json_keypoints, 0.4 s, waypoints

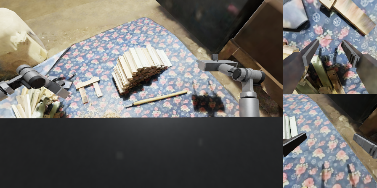R 653 -399 168, 73 -1 -68, -1 -100 1, 92. L 477 461 74, 9 -1 -100, -52 -85 -4, 43. Base. Camera 145 -1 842, 40 -1 -92, -1 -100 0
{"right": {"points": [565.8, -397.8, 249.7, 653.9, -343.0, 167.3, 652.9, -455.0, 168.0]}, "left": {"points": [465.9, 462.0, 193.2, 460.7, 434.1, 72.5, 493.6, 487.3, 75.0]}, "base": [0.0, 0.0, 0.000]}

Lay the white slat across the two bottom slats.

{"right": {"points": [565.9, -397.7, 249.8, 653.9, -342.9, 167.4, 653.0, -454.8, 168.0]}, "left": {"points": [397.1, 534.9, 194.4, 392.6, 516.8, 71.7, 407.9, 577.9, 78.4]}, "base": [0.0, 0.0, 0.001]}
